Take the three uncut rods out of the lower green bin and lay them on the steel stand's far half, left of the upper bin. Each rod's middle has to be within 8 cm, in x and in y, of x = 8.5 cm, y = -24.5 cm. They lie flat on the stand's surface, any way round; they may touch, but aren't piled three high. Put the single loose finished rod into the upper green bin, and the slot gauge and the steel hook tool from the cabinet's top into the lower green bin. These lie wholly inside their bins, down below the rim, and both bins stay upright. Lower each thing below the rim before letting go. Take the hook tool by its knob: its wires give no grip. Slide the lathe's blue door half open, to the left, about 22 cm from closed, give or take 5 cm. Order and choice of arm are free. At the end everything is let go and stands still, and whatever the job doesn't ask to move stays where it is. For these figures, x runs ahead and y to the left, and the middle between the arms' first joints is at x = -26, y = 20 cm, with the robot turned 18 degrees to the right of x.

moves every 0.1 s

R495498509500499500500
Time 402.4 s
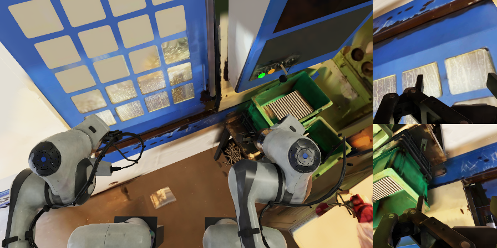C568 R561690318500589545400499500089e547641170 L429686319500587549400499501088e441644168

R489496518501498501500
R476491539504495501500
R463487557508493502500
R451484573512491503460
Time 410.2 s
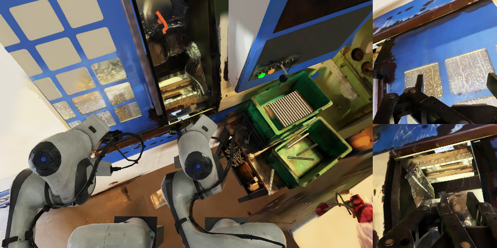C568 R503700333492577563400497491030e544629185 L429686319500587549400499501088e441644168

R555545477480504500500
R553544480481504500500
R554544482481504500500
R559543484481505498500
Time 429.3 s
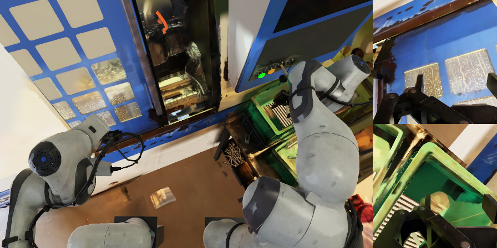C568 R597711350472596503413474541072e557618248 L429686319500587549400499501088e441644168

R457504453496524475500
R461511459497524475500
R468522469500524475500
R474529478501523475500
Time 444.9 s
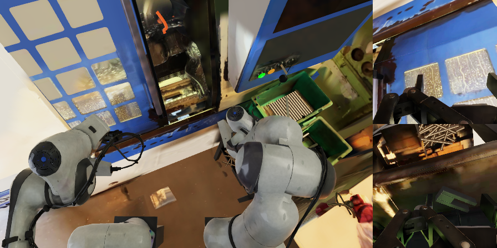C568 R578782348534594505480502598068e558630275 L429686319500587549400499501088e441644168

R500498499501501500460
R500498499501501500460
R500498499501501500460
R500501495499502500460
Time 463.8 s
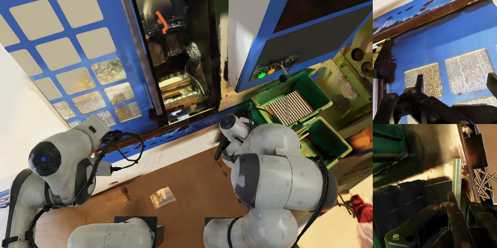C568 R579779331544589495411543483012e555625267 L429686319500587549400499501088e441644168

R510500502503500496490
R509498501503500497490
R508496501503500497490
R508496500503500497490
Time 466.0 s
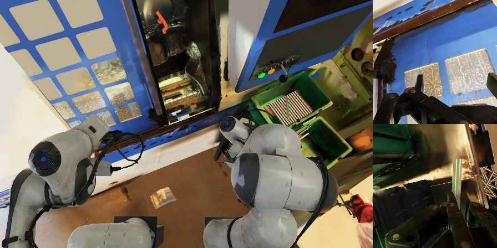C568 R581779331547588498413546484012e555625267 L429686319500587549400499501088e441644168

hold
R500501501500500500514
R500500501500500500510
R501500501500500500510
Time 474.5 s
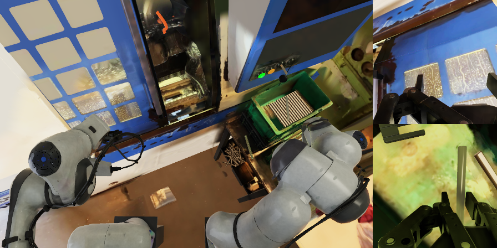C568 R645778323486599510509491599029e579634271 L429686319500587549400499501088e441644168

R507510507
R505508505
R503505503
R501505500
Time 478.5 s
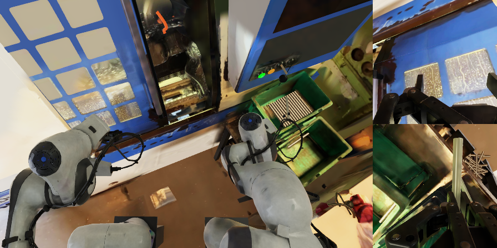C568 R578751323533594500408532524012e545616232 L429686319500587549400499501088e441644168

R478560566488474488490
R483558567489476489490
R490550556491481490490
R497541545493485490490
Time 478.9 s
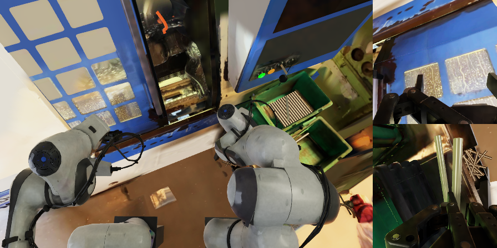C568 R571769340540592499408540496012e552622261 L429686319500587549400499501088e441644168

R504529530495490490490
R508518521497493491490
R511509512499496492490
R513503507501498492490
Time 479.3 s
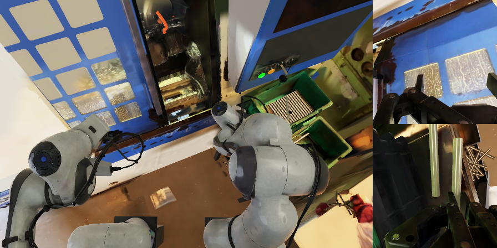C568 R570779347542591498410542486012e554629274 L429686319500587549400499501088e441644168

R514499503501499492490
R514497501502500493490
R513495500502500493490
R511495499501500494490
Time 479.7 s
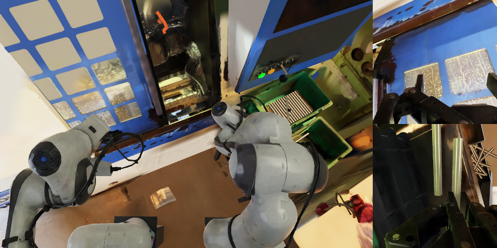C568 R571780348543590499411543486012e555630276 L429686319500587549400499501088e441644168

R510495499501500494490
R510495499501500494490
R510495499501500494490
R508496499501501495490
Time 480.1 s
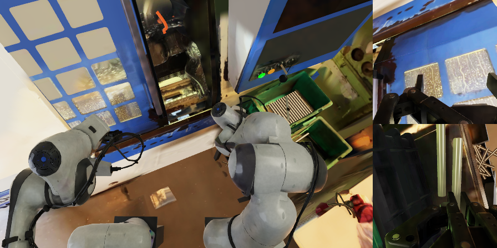C568 R572780348546589499412546486012e554630276 L429686319500587549400499501088e441644168

R504496499501501497490
R502496500
R501496500
R501497500
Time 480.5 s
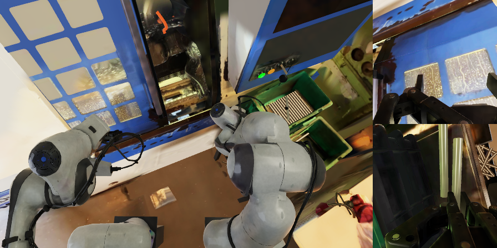C568 R573780348548588499413547487012e554630276 L429686319500587549400499501088e441644168

R501497500
R500497499
R500497499
R500497499
R500497499
R500498499
R500498498
R500499498
R500500497
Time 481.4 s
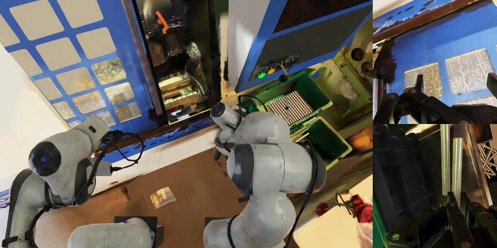C568 R573779348548588500413548487012e553630276 L429686319500587549400499501088e441644168

R500500497
R500500497
R500500498
hold
hold
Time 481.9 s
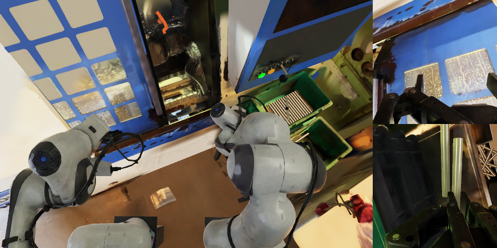C568 R573779348548588500413548487012e553630275 L429686319500587549400499501088e441644168

hold
R500500500500500500514
R500500500500500500510
R500500500500500500510
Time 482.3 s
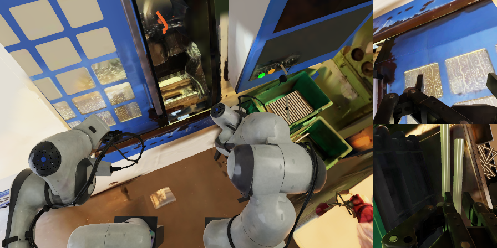C568 R573779348548588500413548487020e553630275 L429686319500587549400499501088e441644168

hold
hold
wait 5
R497492497502503501500
R495484494504507502500
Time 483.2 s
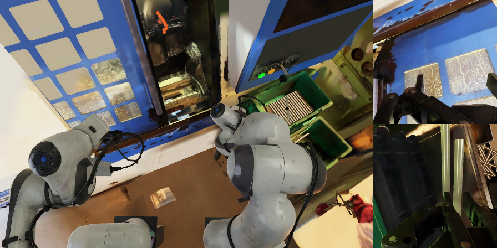C568 R573778347548588500413548488022e553629274 L429686319500587549400499501088e441644168

R496474485510516504500
R498466477515525507500
R501462469519532509500
R504461465522537511500
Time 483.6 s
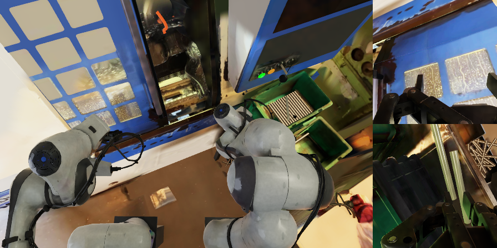C568 R574770342544590501411544515022e552624264 L429686319500587549400499501088e441644168

R508462462523539512500
R509463462523540512500
R510464463523541513500
R510465465523542513500
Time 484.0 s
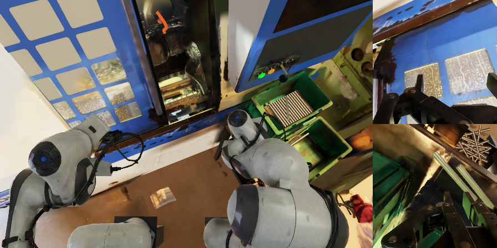C568 R578760331535594504423527558022e550618246 L429686319500587549400499501088e441644168

R512464467522542512500
R513463468522542512500
R515463471522542512507
R516462473522542512507
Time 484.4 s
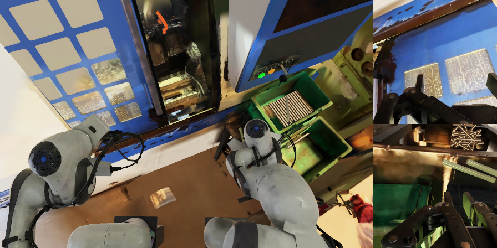C568 R583751321527596508454505588025e546616227 L429686319500587549400499501088e441644168

R519464475522542512507
R520465478521542512500
R522469482519541513500
R524472486518540513500
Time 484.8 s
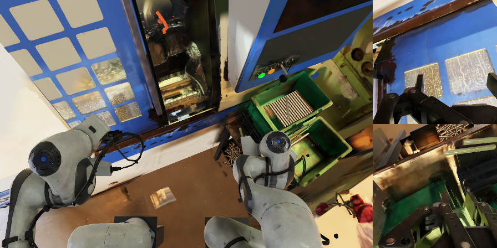C568 R589742314520597516495484599029e541618211 L429686319500587549400499501088e441644168

R527476491516540514500
R529480495514540514500
R533484500513542516500
R536488505511543517500e511496510
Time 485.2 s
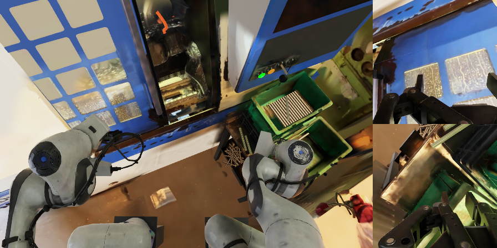C568 R597738311514596523537474589029e539619206 L429686319500587549400499501088e441644168

R540491511510542517500
R542496516508542518500
R544504520506541518500
R545509523504541518500
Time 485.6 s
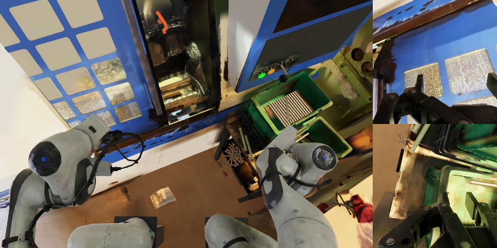C568 R606736312508596528574476562029e543618210 L429686319500587549400499501088e441644168

R547515525503542519500
R549519527503542519500
R549523528503543519500
R548526529503543519500
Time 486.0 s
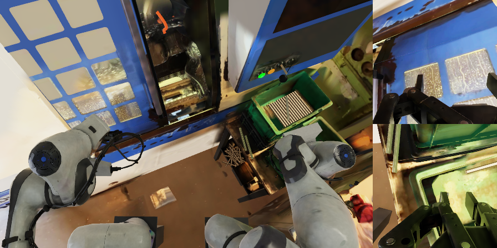C568 R617741316500595530597493524029e551616224 L429686319500587549400499501088e441644168

R546529529502543519500
R546532528502542518500
R544535526501542519500
R543537525501542519500
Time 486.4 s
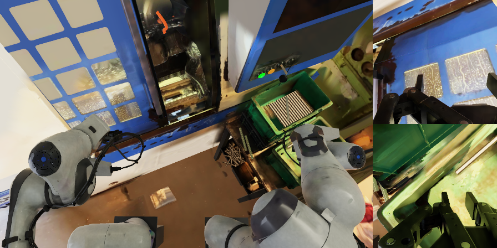C568 R627749321494594534597513481029e559617240 L429686319500587549400499501088e441644168

R541538525501541519500
R540539526502541519500
R538537525501538518500
R536536524501535517500
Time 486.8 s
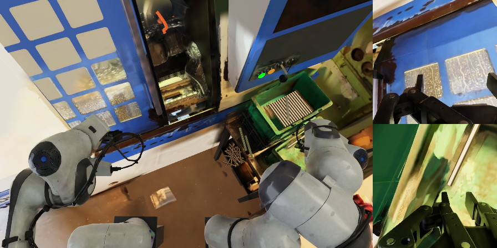C568 R634759326490592539578531446029e566622255 L429686319500587549400499501088e441644168

R533531522501530515500
R530527522502526513500
R525521520502520510500
R521517519502516508500
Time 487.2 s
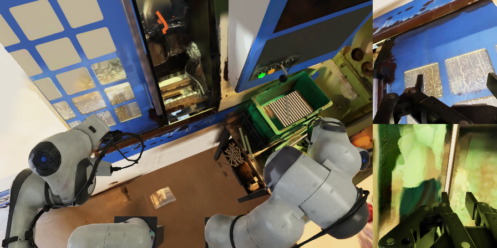C568 R639765330488590542559540430029e571627263 L429686319500587549400499501088e441644168

R516512516501511505500
R513508513501507503500
R511505511501504502500
R509504509502503501500
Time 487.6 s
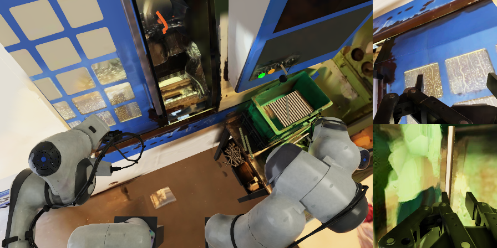C568 R641767332488590542552542426029e573629266 L429686319500587549400499501088e441644168

R509504508502503501500
R509504508
R508504507
R506504505
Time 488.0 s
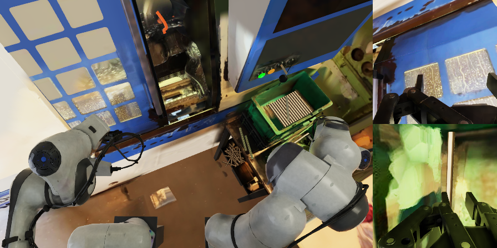C568 R643768333488589544550544425029e574630267 L429686319500587549400499501088e441644168

R503503503
R501502501
hold
R499498499
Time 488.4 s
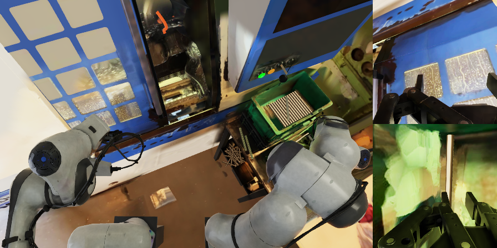C568 R644769334488589544550544425029e575631268 L429686319500587549400499501088e441644168

R499497499
R499497499
R499497499
R499497499
R499497499
R499497499
R499497499
R499498499
R499498498
R499499498
R498500498
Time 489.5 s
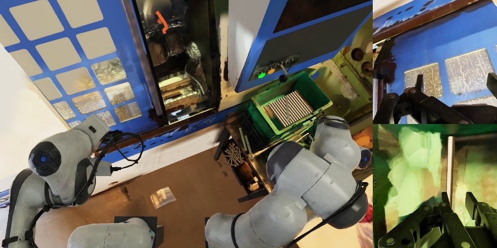C568 R644768334488589544550544425029e575631268 L429686319500587549400499501088e441644168

R498501498
R498501498
R498501498
hold
hold
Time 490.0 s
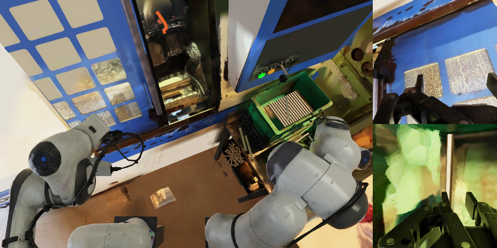C568 R643769334488589544550544425029e575631268 L429686319500587549400499501088e441644168

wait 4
R498507506499500500500
R496514512
R495519515498501500500
R496523515
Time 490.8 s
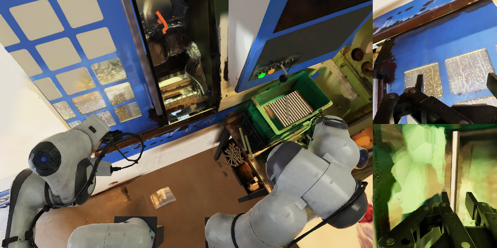C568 R641769335487588545550545426029e575631268 L429686319500587549400499501088e441644168

R500524513497501499500
R504523512497501499500
R507520511497501498500
R508518511497501498500
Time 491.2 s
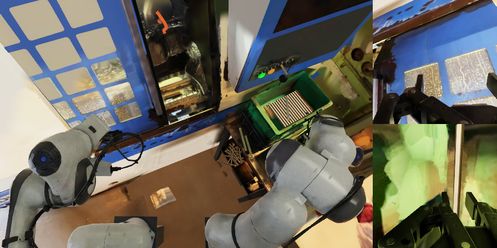C568 R639773337486589544549545425029e575633271 L429686319500587549400499501088e441644168

R508517510498501498500
R507516509498502498500
R507516508498501498500
R507517508498501497500
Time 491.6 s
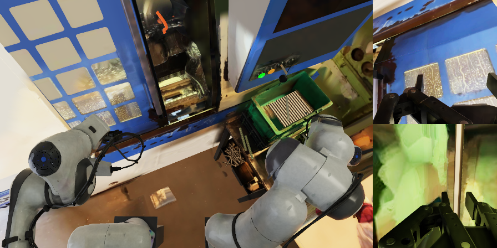C568 R639775337486589543549544425029e576634272 L429686319500587549400499501088e441644168

R508515507498501497500
R508514507498501497500
R508512507498501498500
R508511507
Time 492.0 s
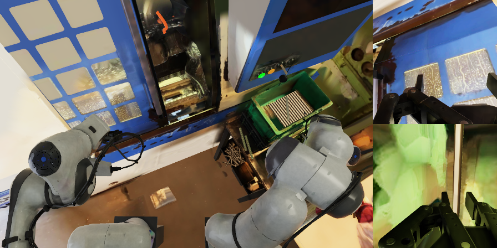C568 R639776338486589543549544425029e576634273 L429686319500587549400499501088e441644168

R507510507
R507510507
R506510506
R504508505
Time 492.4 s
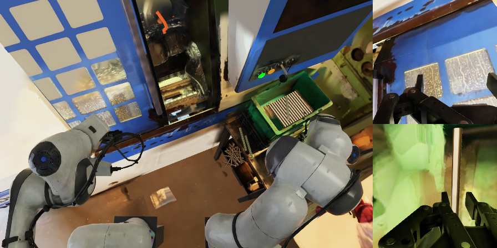C568 R641777338487590543549543424029e577636274 L429686319500587549400499501088e441644168

R502505503
R499504501
R498504500
R498504500
R498506500499500500495
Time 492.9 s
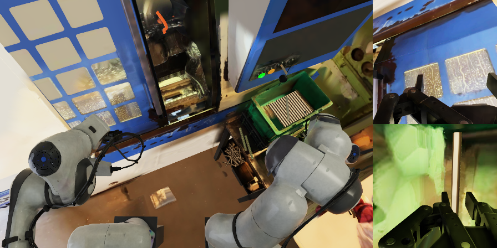C568 R642777339488590543549543424029e577636275 L429686319500587549400499501088e441644168

R498507500499500500495
R498509500499500500495
R497509500
R497510499499500500493
